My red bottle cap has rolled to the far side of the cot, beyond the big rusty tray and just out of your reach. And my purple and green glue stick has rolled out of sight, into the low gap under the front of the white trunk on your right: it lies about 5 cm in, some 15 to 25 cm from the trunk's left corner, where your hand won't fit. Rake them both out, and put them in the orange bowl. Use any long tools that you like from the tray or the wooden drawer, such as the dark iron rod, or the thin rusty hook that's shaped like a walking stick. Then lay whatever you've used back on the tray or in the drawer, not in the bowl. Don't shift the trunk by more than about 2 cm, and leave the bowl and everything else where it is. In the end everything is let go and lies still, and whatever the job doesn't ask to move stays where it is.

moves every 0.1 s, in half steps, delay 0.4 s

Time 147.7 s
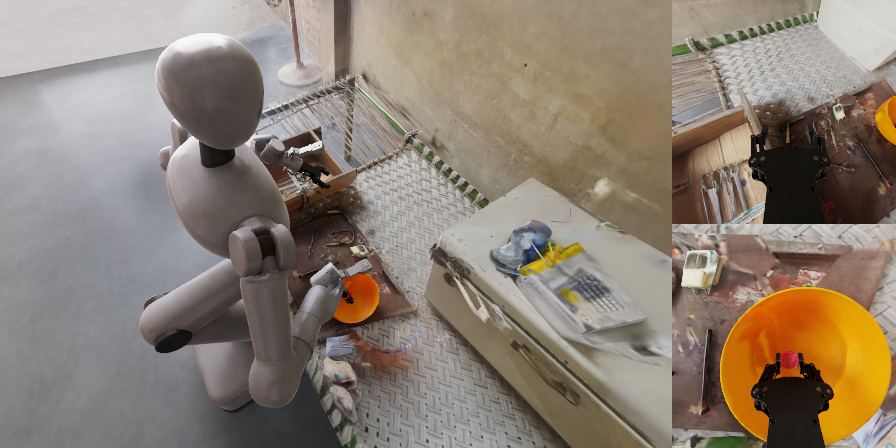C553 R515787387532593520554500416030e472701301 L494742496578562506508500400068e364700481

R503498505500500500515
R503498505500500500512
R501498504
R501498504
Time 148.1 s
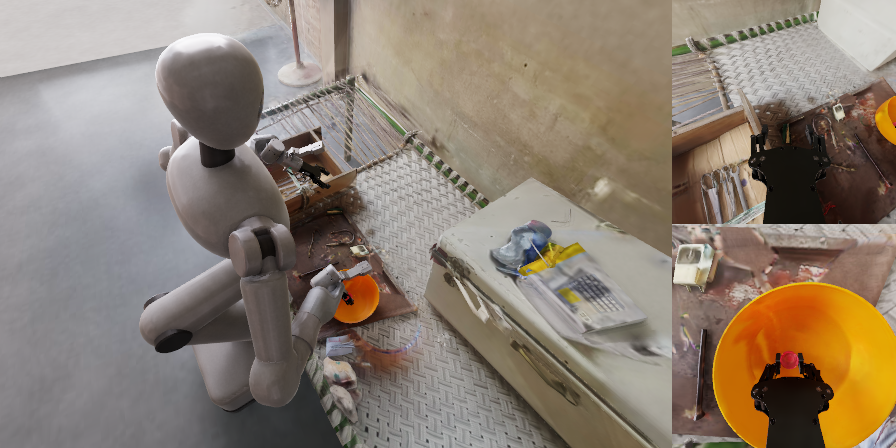C553 R515790387532593520554499416030e472702302 L494742496578562506508500400068e364700481

hold
hold
hold
hold
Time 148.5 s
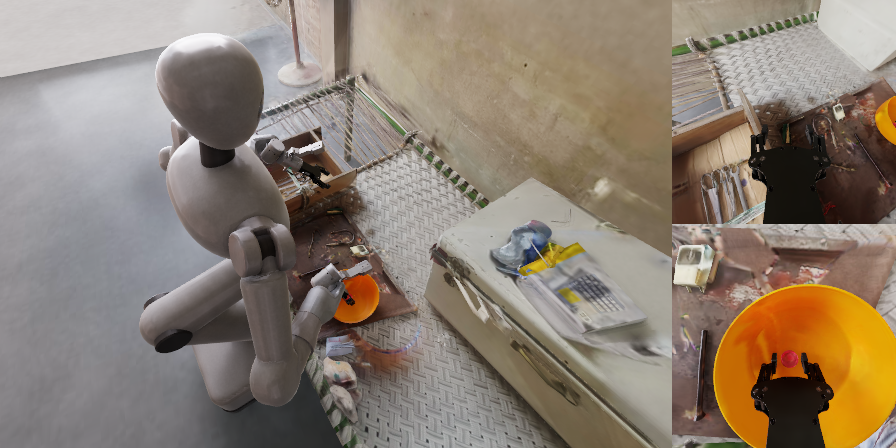C553 R515790387532593519554499416043e472702302 L494742496578562506508500400068e364700481

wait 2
R497458503504496499500
R494414507507492495500
R485402511508488492500
R469410518508486493500
R458442524510480490500
R453468529515474487500
R436490529515472489505
R434498533515472489505
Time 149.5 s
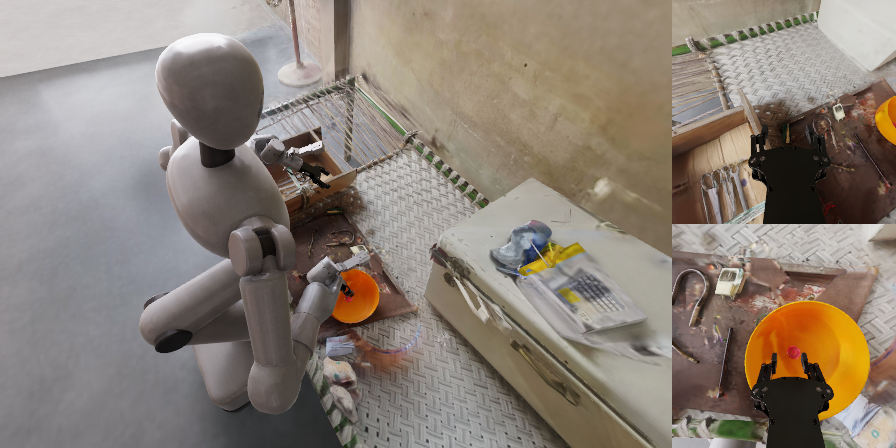C553 R514776390533591525558501418043e473698298 L494742496578562506508500400068e364700481

R453502520507482495500
R453504518508482493500
R447502529515476489500
R453508516509482496500
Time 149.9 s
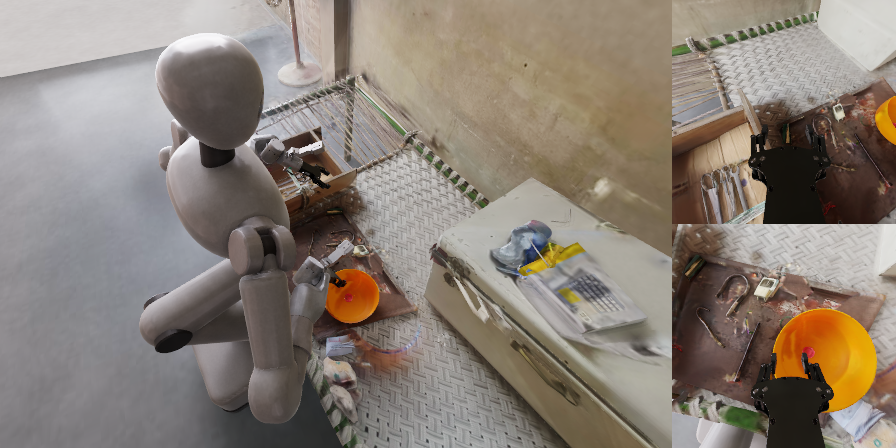C553 R505767396536584540571503429045e474692293 L494742496578562506508500400068e364700481

R459510511508482493506
R453508520513476487506
R435520516512478490500
R434526510508484493500
